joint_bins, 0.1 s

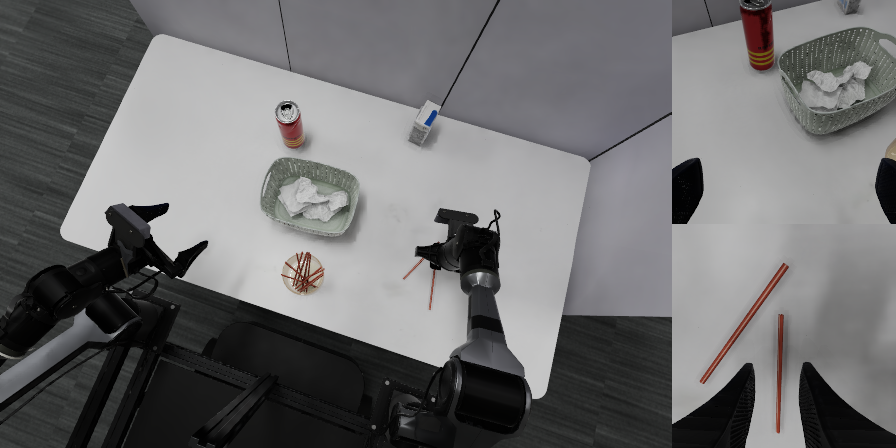R joints 4 104 -64 -1 54 -6, 325 -284 68, 0 0 -100, 17 -99 0, 24. L joints -22 33 -26 -1 34 5, 198 222 227, 72 -31 -62, -39 -92 1, 99. Camera 147 -100 945, 20 7 -98, 32 -95 0

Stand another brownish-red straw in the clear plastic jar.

128 128 128 128 128 128 61 128 128 128 128 128 128 254
